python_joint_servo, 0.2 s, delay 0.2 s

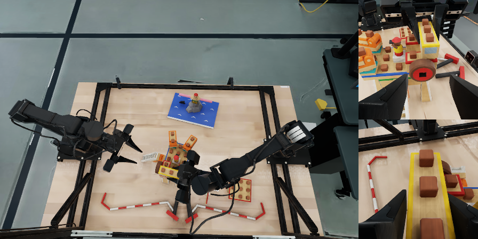R joints 28 109 81 -9 35 24, -148 47 195, 22 84 -50, 97 -25 0, 31. L joints -16 40 33 -17 2 1, -93 184 236, -31 -86 -41, -94 34 0, 42. Camera -307 13 1034, 42 1 -91, 2 -100 0
right.servo_j([0.488, 1.896, 1.407, -0.165, 0.618, 0.415])
right.gripper.move(0.031)
left.servo_j([-0.288, 0.693, 0.576, -0.298, 0.040, 0.019])
left.gripper.move(0.042)

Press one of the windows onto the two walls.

right.servo_j([0.489, 1.913, 1.393, -0.173, 0.617, 0.412])
right.gripper.move(0.000)
left.gripper.move(0.043)
